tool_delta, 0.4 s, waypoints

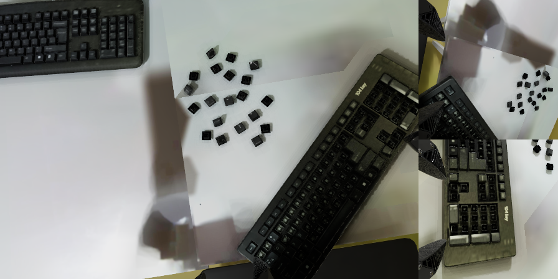R 319 820 245, -32 95 7, 62 15 77, 92. L -18 826 -1, 5 75 66, 92 -30 27, 92. Camera 865, -6 96 26, 100 7 0

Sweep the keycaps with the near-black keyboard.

R461397514488489495500 L570444526490490533500
